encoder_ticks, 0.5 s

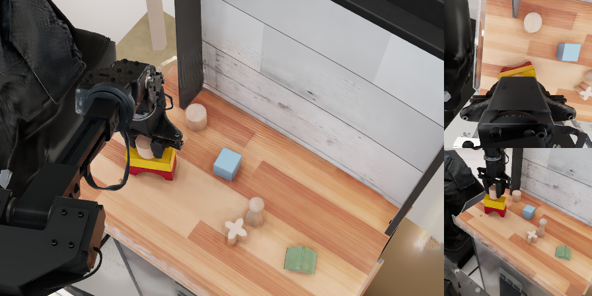R joints 24 10 24 2 55 13, 281 116 84, 2 0 -100, 15 -99 0, 28. Camera 13 -169 869, 36 23 -90, 54 -84 0
2324,2162,2321,2072,2679,2197,28

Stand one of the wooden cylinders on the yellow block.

2324,2177,2321,2068,2675,2200,56
